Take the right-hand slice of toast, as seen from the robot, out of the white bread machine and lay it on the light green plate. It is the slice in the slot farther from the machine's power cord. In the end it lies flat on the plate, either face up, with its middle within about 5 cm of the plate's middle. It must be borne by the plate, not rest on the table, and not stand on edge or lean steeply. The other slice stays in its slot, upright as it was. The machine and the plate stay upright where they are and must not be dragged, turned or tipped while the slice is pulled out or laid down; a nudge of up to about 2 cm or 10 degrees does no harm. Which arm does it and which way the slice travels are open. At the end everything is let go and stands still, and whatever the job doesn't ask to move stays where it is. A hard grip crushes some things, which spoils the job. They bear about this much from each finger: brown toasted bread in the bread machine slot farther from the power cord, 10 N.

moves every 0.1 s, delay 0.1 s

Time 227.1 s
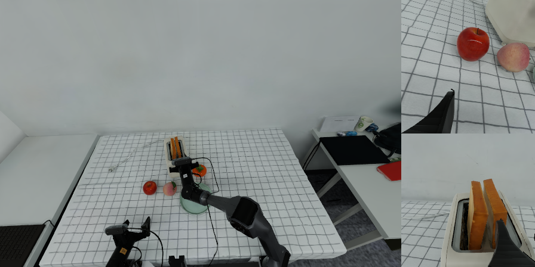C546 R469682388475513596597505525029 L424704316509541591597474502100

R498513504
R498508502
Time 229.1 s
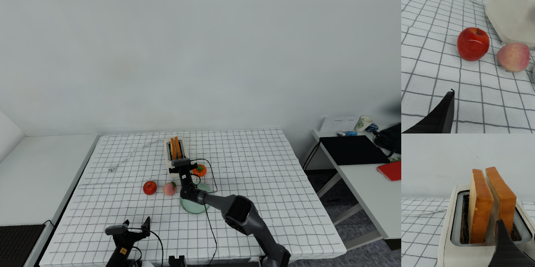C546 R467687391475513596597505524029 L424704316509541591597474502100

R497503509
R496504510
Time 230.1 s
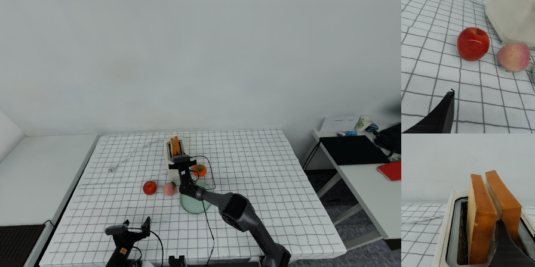C546 R466688397476511597597506523029 L424704316509541591597474502100

R497504500
R497504499
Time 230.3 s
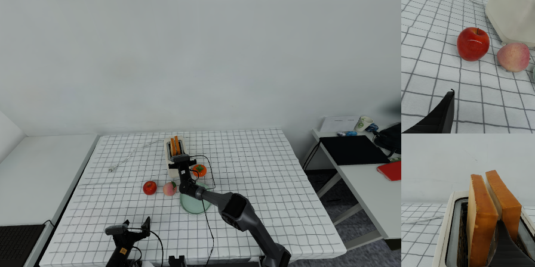C546 R466688398476511597597506523029 L424704316509541591597474502100

R497504499
R497504499
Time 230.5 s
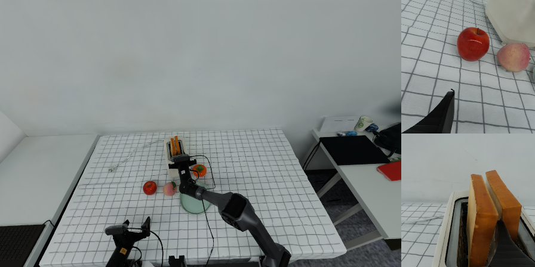C546 R466688398476511596597506523029 L424704316509541591597474502100

R498503499
R499502500
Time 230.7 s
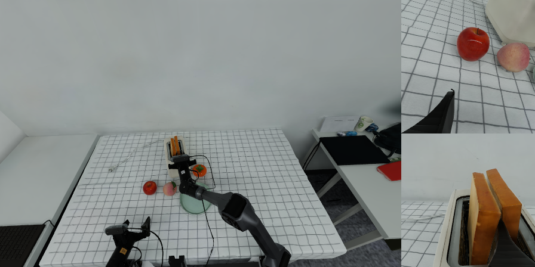C546 R465688398475512596597505524029 L424704316509541591597474502100

hold
hold
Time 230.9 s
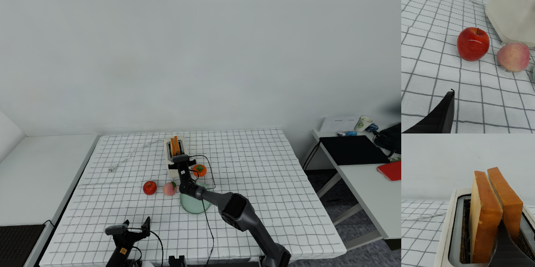C546 R465689398475512596597505525029 L424704316509541591597474502100

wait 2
R499500499
R499499498
R498500497
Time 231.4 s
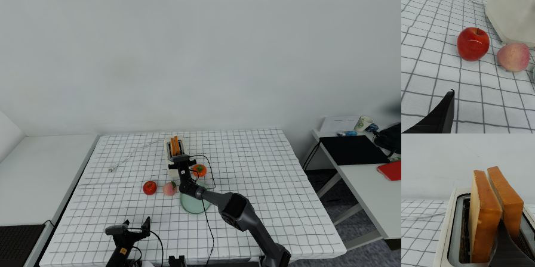C546 R465689398475513596597505524029 L424704316509541591597474502100

R497500497
R496499497
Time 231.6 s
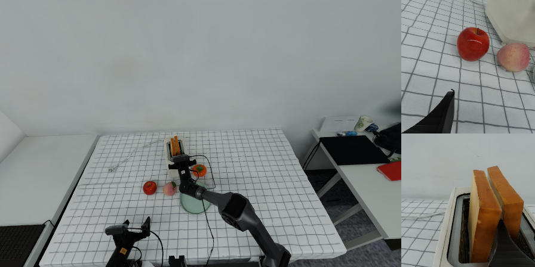C546 R465689398475513596597505524029 L424704316509541591597474502100

R496499498
R497499499
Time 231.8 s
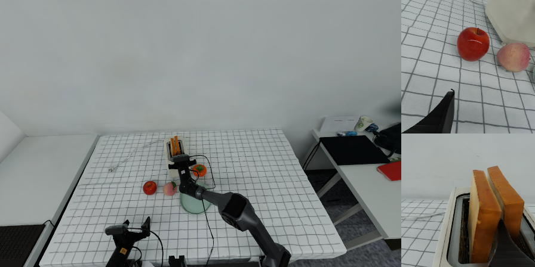C546 R465689398475513596597505524029 L424704316509541591597474502100

R497500500
R497501501
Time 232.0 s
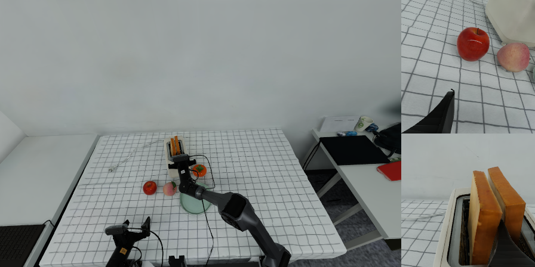C546 R465689398476513596597505524029 L424704316509541591597474502100

R496501501
R496501502
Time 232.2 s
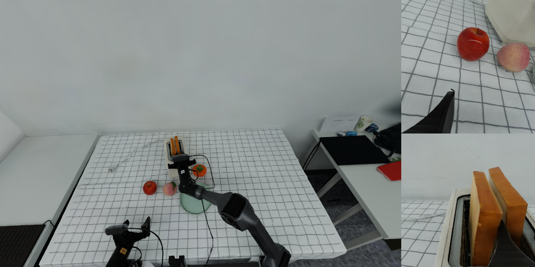C546 R465689398475513596597505524029 L424704316509541591597474502100

R497501503
R498501502
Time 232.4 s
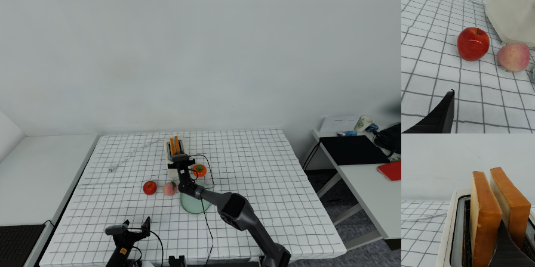C546 R464689399475513596597505524029 L424704316509541591597474502100

hold
hold
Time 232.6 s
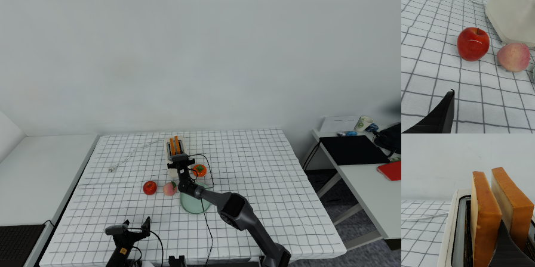C546 R464689399475513596597505525029 L424704316509541591597474502100

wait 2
R501499502500500500492
R502499503500500500492
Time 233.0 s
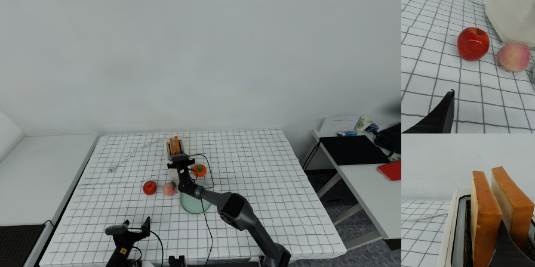C546 R464689399475513596597505525027 L424704316509541591597474502100

R502498506
R501497508
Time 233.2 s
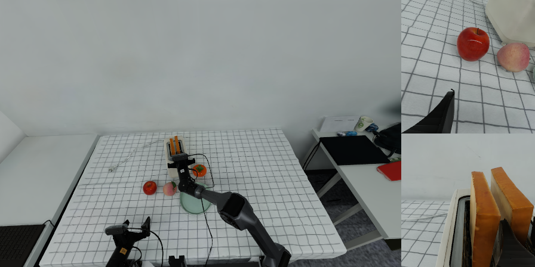C546 R464689400475513596597505524022 L424704316509541591597474502100

R500497509
R500497508
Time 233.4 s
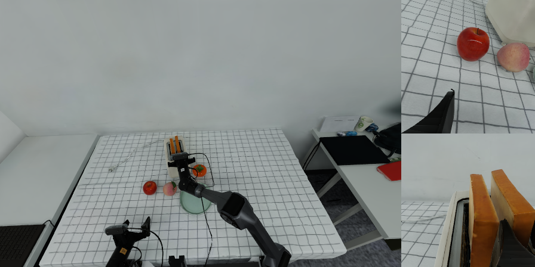C546 R464688401475513596597505524022 L424704316509541591597474502100

R500498506
R499499506
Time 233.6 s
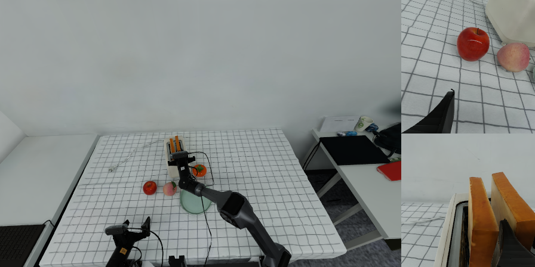C546 R464688403475513596597505524022 L424704316509541591597474502100

R499499507
R499499506
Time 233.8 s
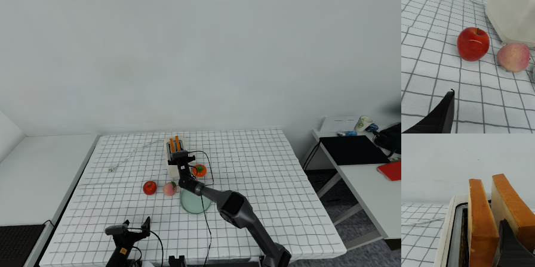C546 R464688404475513596597505524022 L424704316509541591597474502100

R499500506
R499500504
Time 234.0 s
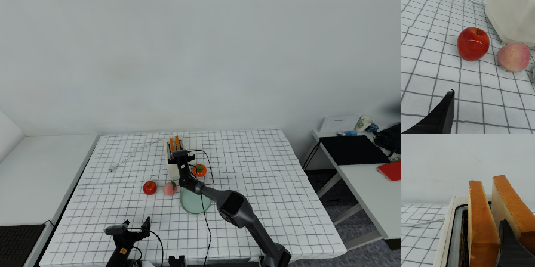C546 R464688405475513596597505524022 L424704316509541591597474502100

hold
hold
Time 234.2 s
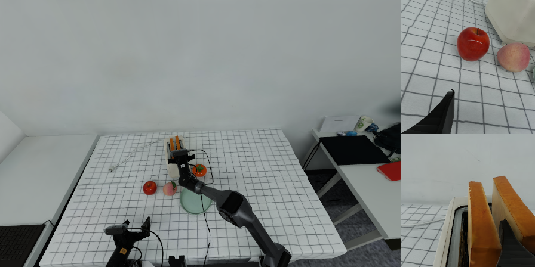C546 R464688405475513596597505524022 L424704316509541591597474502100

hold
hold
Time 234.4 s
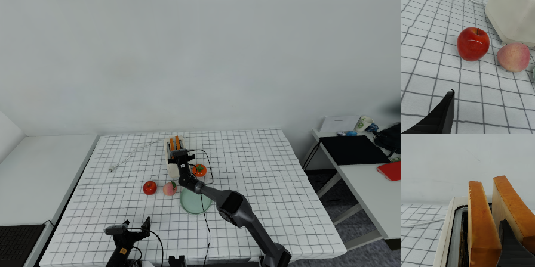C546 R464688405475513596597505524022 L424704316509541591597474502100

R500500499500500500487
R500500499500500500487
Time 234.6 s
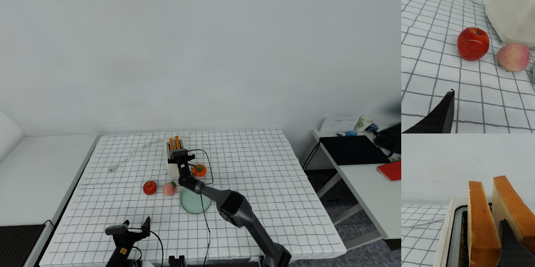C546 R463688405475513596597505524018 L424704316509541591597474502100

R500500500500500500494
hold
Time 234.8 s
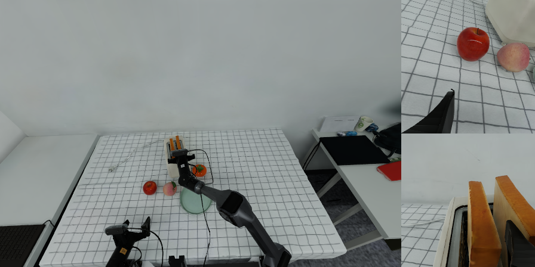C546 R463688405475513596597505524009 L424704316509541591597474502100

hold
hold
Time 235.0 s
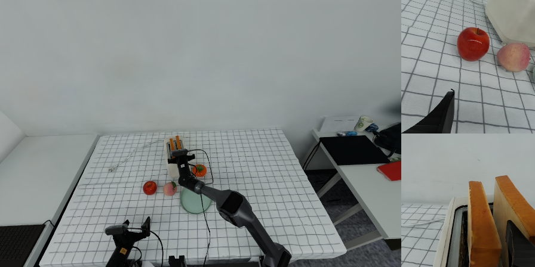C546 R463688405475513596597505524008 L424704316509541591597474502100

hold
R500498500
R500496500
R500492500
R500488499
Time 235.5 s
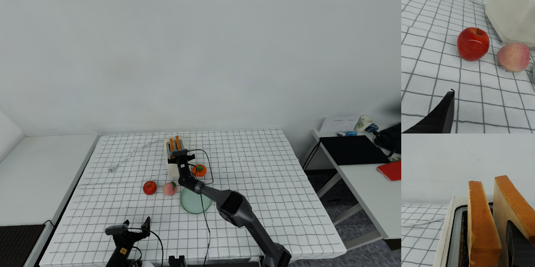C546 R463688405475513596597505524008 L424704316509541591597474502100

R500485499
R500482499
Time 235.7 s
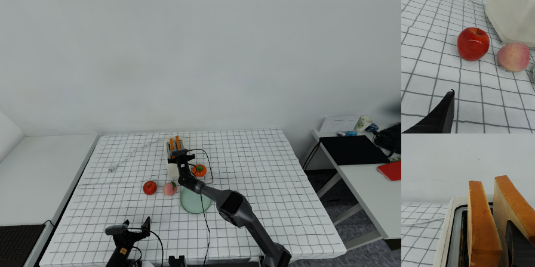C546 R463688406475514596597504524009 L424704316509541591597474502100

R500483499
R500485499
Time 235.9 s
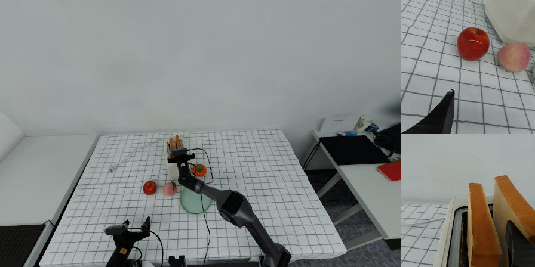C546 R463686406475514596597504524009 L424704316509541591597474502100

R500488499
R499490499
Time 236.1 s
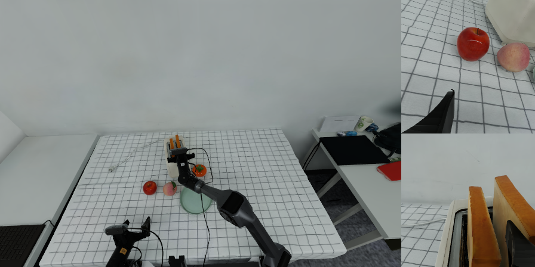C546 R464686406476514596597504524009 L424704316509541591597474502100

R499490499
R500490499
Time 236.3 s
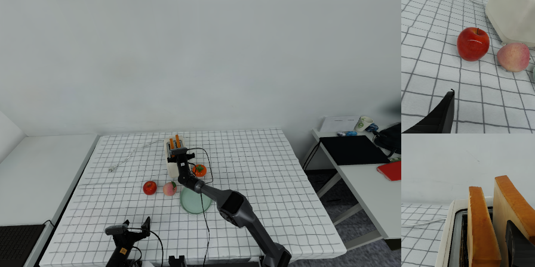C546 R463685406476514596597504524009 L424704316509541591597474502100

R500492499
R500494499
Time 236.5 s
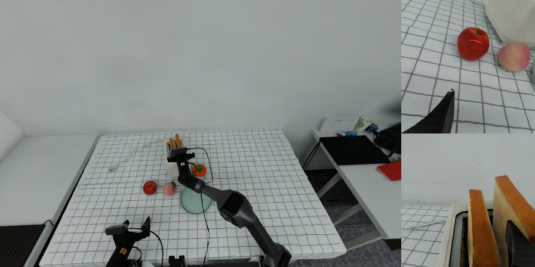C546 R464684406475514596597505524009 L424704316509541591597474502100

R499497500
hold
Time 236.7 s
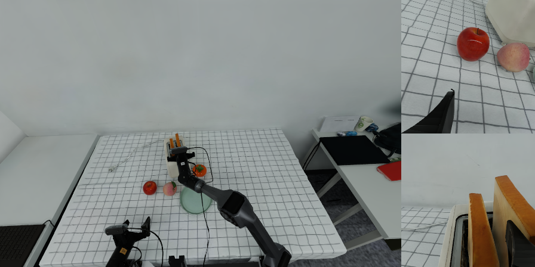C546 R464683405475513596597505524009 L424704316509541591597474502100

hold
hold
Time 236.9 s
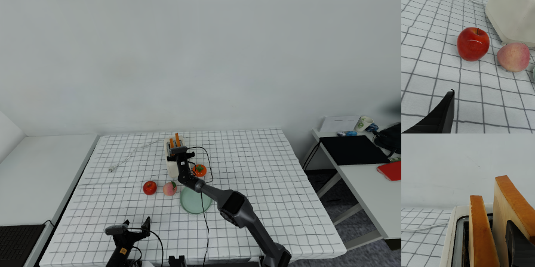C546 R463683406475513596597505524009 L424704316509541591597474502100

R500502500
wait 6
R500495500
R500488500
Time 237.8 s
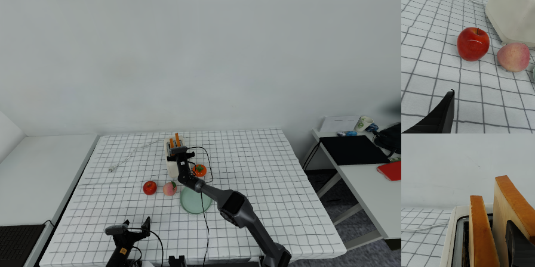C546 R463683406475513596597505524009 L424704316509541591597474502100

R500476500
R500465500
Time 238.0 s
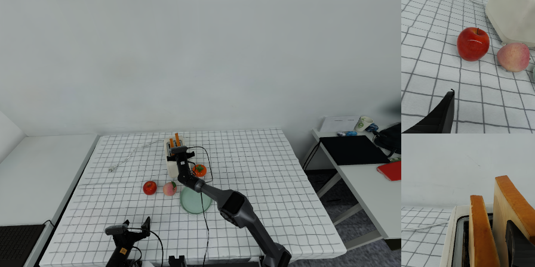C546 R463682406475514596597505524009 L424704316509541591597474502100

R501456497
R502452495502500501500
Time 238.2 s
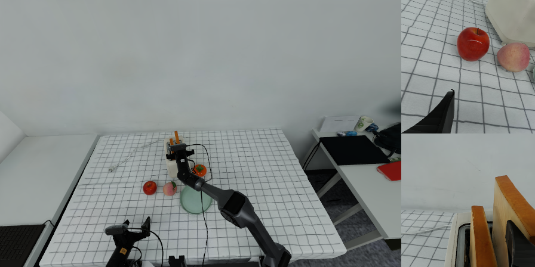C546 R463676406475514596597505524009 L424704316509541591597474502100

R505460483501498500500
R507469471499496499500
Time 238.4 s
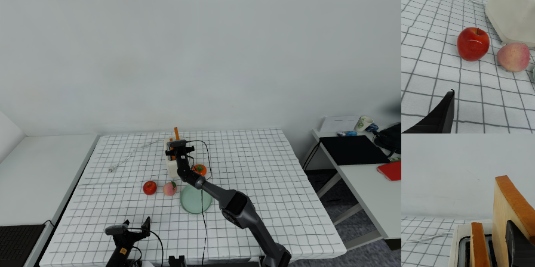C546 R464669405476513596597505524009 L424704316509541591597474502100

R507478469498496499500
R507487464498495497500
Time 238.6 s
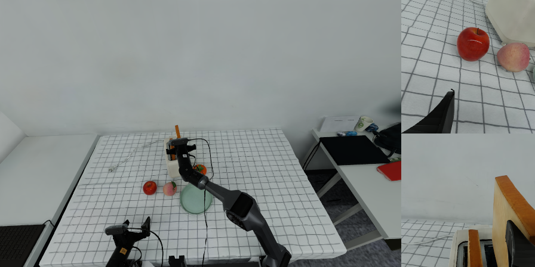C546 R467663401475513596597505525009 L424704316509541591597474502100

R509494461497495496500
R511496459497495496500
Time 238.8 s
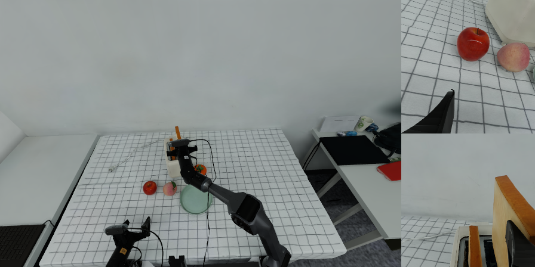C546 R468661395473515595596504527009 L424704316509541591597474502100

R512498459497495498500
R515500459497495501500
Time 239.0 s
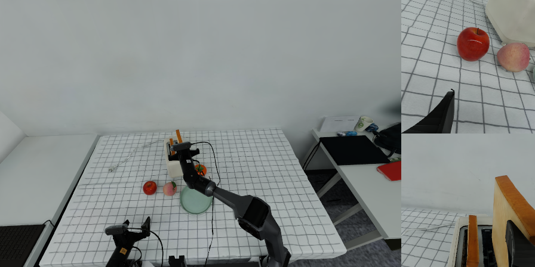C546 R471660389471517594596502529009 L424704316509541591597474502100

R514502462497496503500
R513504466497496510500
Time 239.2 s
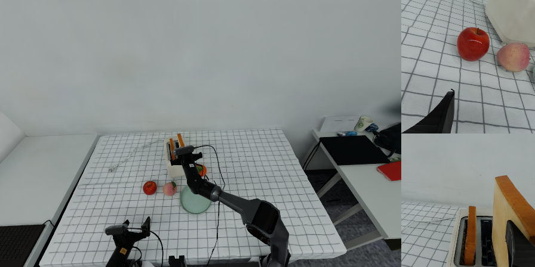C546 R474660382469519593595504531009 L424704316509541591597474502100

R513506467497496516500
R514510469496496520500
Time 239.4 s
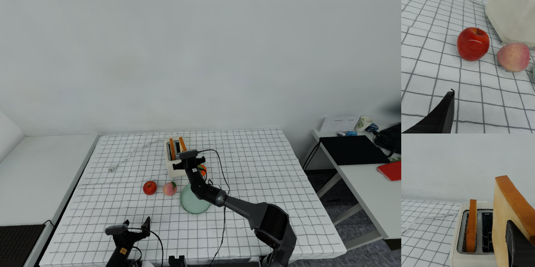C546 R477661377466519592594510533009 L424704316509541591597474502100

R514512470495495521500
R513515473494495521500
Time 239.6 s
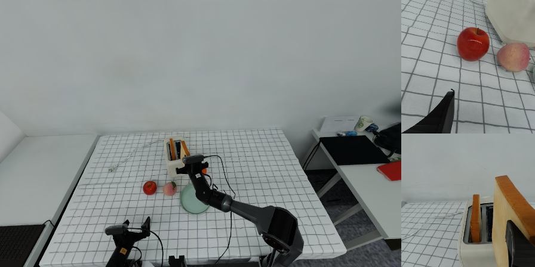C546 R479662372462518591592522534009 L424704316509541591597474502100

R513517475493495521500
R512521478491495520500
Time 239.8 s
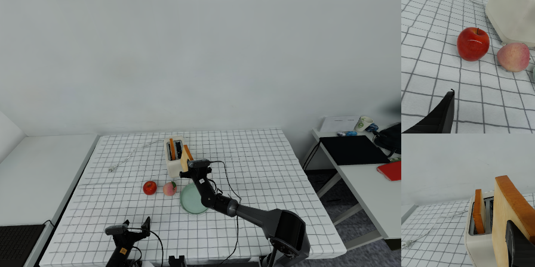C546 R482665367458517589588534534009 L424704316509541591597474502100

R512523480490496519500
R511525483489496519500
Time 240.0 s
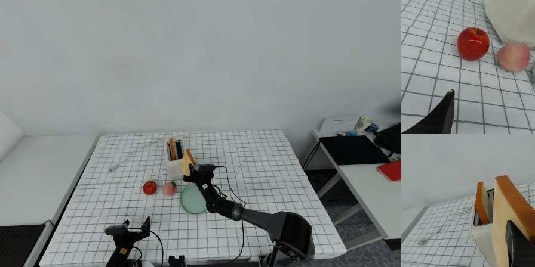C546 R484669364454517587582546534009 L424704316509541591597474502100

R512526487488497518500
R511527490487498518500
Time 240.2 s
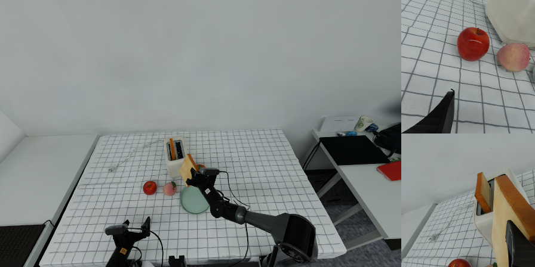C546 R486673361451518585576557532009 L424704316509541591597474502100

R511527492486498517500
R509528493485499517500
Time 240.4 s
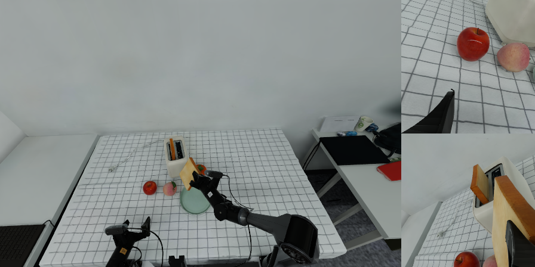C546 R488678359448520583570566527009 L424704316509541591597474502100

R508528494485499516500
R507527495484500515500
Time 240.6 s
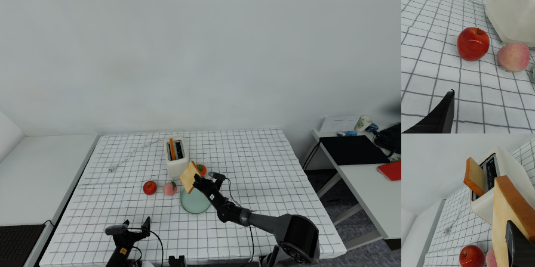C546 R490682358446522581563575521009 L424704316509541591597474502100

R506529497484500514500
R505530498483501514500
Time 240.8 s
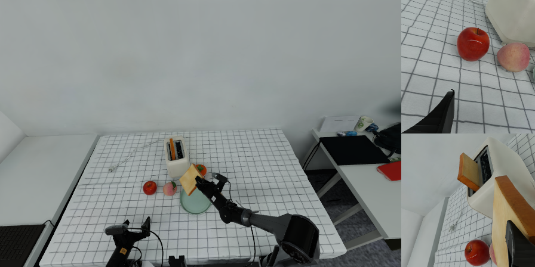C546 R491686357444525579556582514009 L424704316509541591597474502100

R505532498482501513500
R504532498482501512500
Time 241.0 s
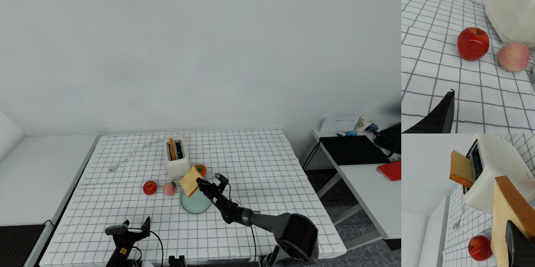C546 R492690357442528577549587505009 L424704316509541591597474502100

R504532498481501512500
R503532498481502512500
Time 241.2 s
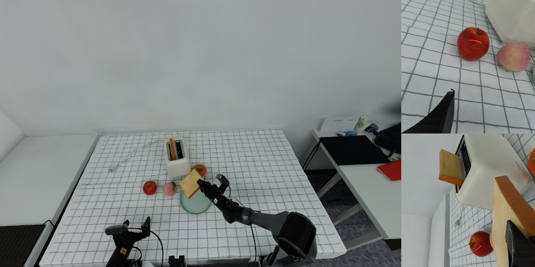C546 R492694357441531574542591495009 L424704316509541591597474502100

R503532498481502511500
R503532498482503509500
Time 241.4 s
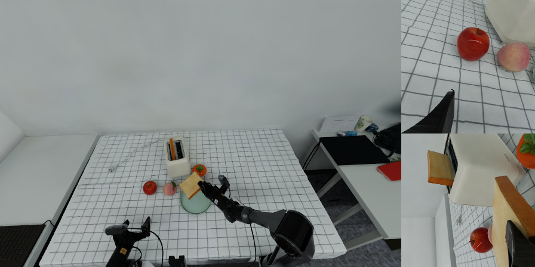C546 R493699356439535572535592485009 L424704316509541591597474502100

R502531498483503508500
R502522498489502505500
